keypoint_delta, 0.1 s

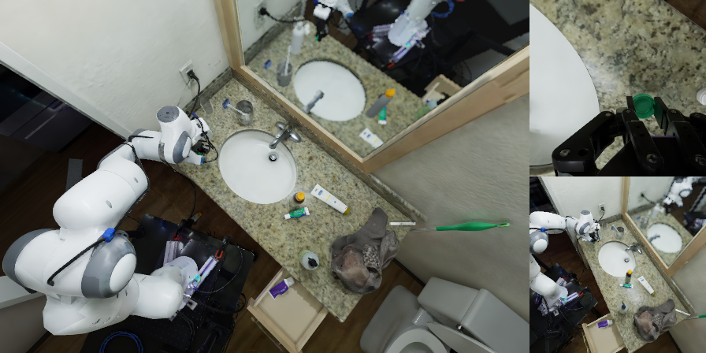R -301 930 336, 0 100 0, -98 0 21, 29. Camera 1001, 0 97 23, 100 0 0

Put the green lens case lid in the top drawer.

R502500499472500507529500495
